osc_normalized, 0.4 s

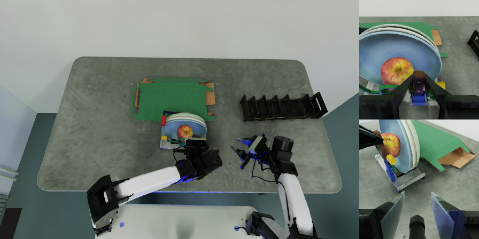R 308 -227 148, 54 67 -50, 78 -63 -1, 39. L 321 -58 168, 86 -3 -50, -3 -100 1, 16. Camera 15 13 959, 44 -1 -90, 2 -100 2

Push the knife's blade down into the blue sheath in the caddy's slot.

[0.000, 0.000, 0.000, 0.000, 0.000, 0.000, 0.10, 0.000, -0.001, -0.068, 0.000, 0.000, 0.000, 1.00]
